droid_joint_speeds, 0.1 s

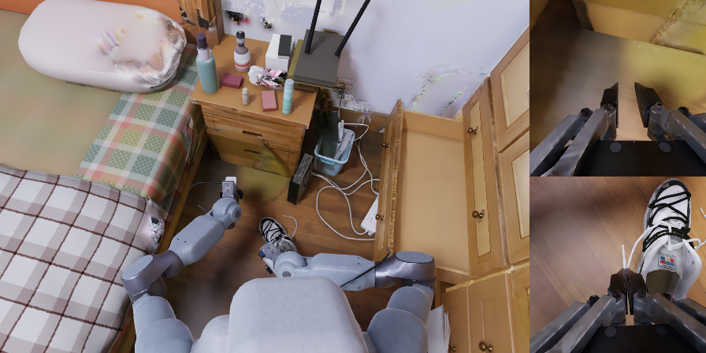R joints -23 57 -61 105 87 -41 55, 337 -16 146, 30 14 -94, 66 -75 10, 3. L joints 23 -65 37 -65 -76 19 -36, 659 133 151, 67 -3 -74, -4 -100 0, 19. Camera 27 38 1448, 47 -3 -88, -5 -100 1

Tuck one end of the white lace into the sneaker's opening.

[0.07, 0.01, 0.04, 0.03, 0.80, -0.01, 0.68, 1.00, 0.00, 0.00, 0.00, 0.00, 0.00, 0.00, 0.00, 0.80]
